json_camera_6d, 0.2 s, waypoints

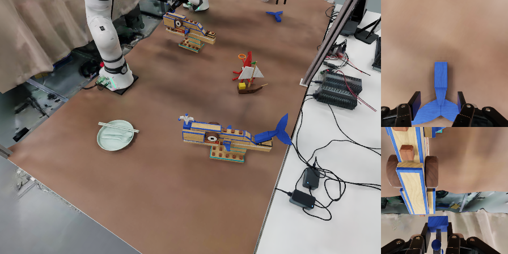R -112 -746 1317, -64 17 75, -44 72 -53, 28. L 702 -964 1622, 2 81 58, -100 4 -2, 58. Camera 901, -1 -57 -82
{"right": {"position": [-0.112, -0.746, 1.317], "rotation": [0.632, 0.670, 0.389, -0.438, 0.723, -0.534], "gripper": 0.028}, "left": {"position": [0.702, -0.964, 1.622], "rotation": [0.043, 0.580, -0.814, -0.999, 0.042, -0.023], "gripper": 0.058}}

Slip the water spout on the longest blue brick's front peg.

{"right": {"position": [-0.132, -0.776, 1.327], "rotation": [0.627, 0.681, 0.379, -0.478, 0.720, -0.503], "gripper": 0.000}, "left": {"position": [0.701, -0.964, 1.623], "rotation": [0.042, 0.576, -0.816, -0.999, 0.043, -0.021], "gripper": 0.058}}
